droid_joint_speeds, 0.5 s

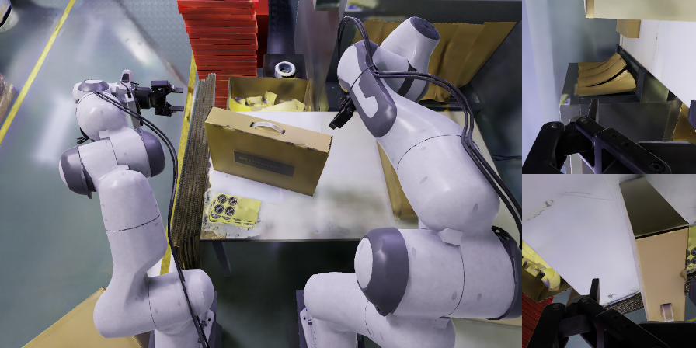R joints -4 -17 -3 -124 17 113 -74, 497 -236 391, 14 27 -95, -86 51 2, 87. L joints 14 50 17 -75 -82 72 36, 687 258 257, 8 -98 -16, -3 16 -99, 87. Camera -101 16 1100, 50 -3 -87, -2 -100 2

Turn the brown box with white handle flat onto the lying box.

[0.11, 0.04, 0.13, 0.01, 0.05, 0.03, -0.01, 0.00, 0.06, 0.01, -0.07, -0.09, -0.11, -0.06, 0.03, 0.00]
